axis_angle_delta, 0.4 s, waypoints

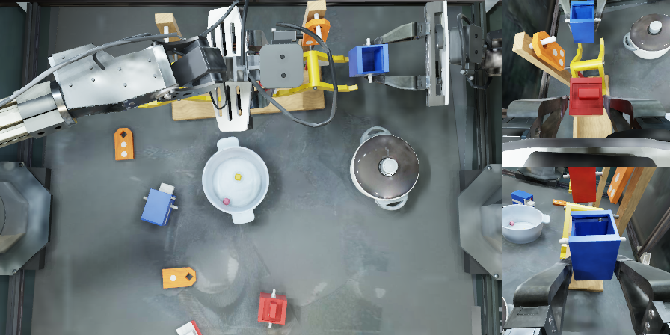R 245 -186 166, -2 97 -23, 97 8 23, 40. L 211 -22 223, 27 -55 -79, -96 -8 -27, 40. Camera -2 -9 857, 12 1 -99, 1 -100 -1

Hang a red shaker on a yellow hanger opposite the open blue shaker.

right position: -0.9 -0.1 -0.8; rotation: -0.31 0.92 -0.22 1.2; gripper: 0.0
left position: 0.0 0.0 -1.3; rotation: 0.85 0.36 0.40 0.4; gripper: 0.0
